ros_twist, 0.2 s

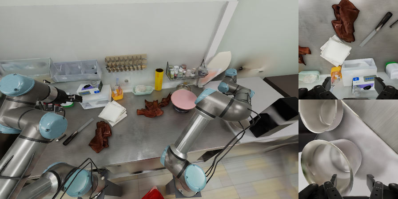R 611 -860 127, -10 -45 -89, 61 68 -42, 65. L 371 374 410, 51 0 -86, -3 100 -1, 88. Camera -84 -54 925, 66 -3 -75, -3 -100 0

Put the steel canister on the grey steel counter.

right_twist: {linear: {x: -0.003, y: -0.017, z: -0.031}, angular: {x: -0.02, y: -0.01, z: 0.00}}
right_gripper: {position: 0.051}
left_twist: {linear: {x: 0.000, y: 0.000, z: 0.000}, angular: {x: 0.00, y: 0.00, z: 0.00}}
left_gripper: {position: 0.088}
